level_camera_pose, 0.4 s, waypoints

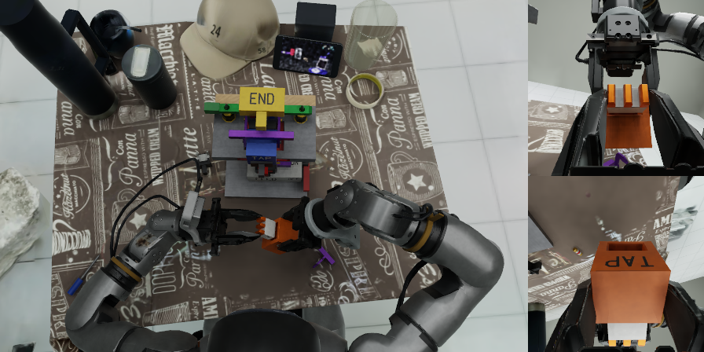R 20 703 96, -58 80 -15, -10 -25 -96, 44. L -29 680 106, 96 -27 -3, -10 -25 -96, 29. Camera 873, -2 96 27, 100 2 0
R505676274442580485490475404044 L493670276596473497490475404029

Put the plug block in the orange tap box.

R505676274442580485490475404000 L493671277596471497490474404000
